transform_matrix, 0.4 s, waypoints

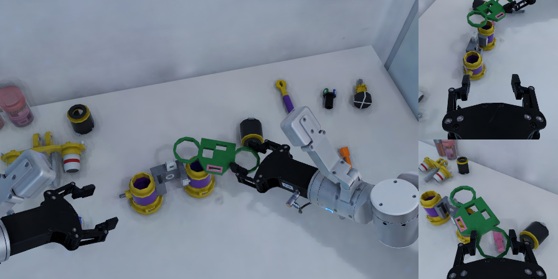R 555 -148 104, 72 58 -39, 63 -78 1, 48. L 490 105 160, 36 -77 -52, -90 -44 2, 60. Camera 205 -3 744, 53 -12 -84, -21 -98 0
right matrix: 0.299 0.631 0.716 0.555 0.254 -0.776 0.578 -0.148 0.920 0.009 -0.392 0.104; gripper: 0.048
left matrix: 0.243 -0.900 0.362 0.490 -0.465 -0.435 -0.771 0.105 0.852 0.019 -0.524 0.160; gripper: 0.060

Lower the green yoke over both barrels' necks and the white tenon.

right matrix: 0.228 0.849 0.476 0.573 0.392 -0.528 0.753 -0.089 0.891 0.015 -0.454 0.125; gripper: 0.004
left matrix: 0.242 -0.901 0.361 0.490 -0.465 -0.434 -0.772 0.105 0.852 0.019 -0.523 0.161; gripper: 0.061
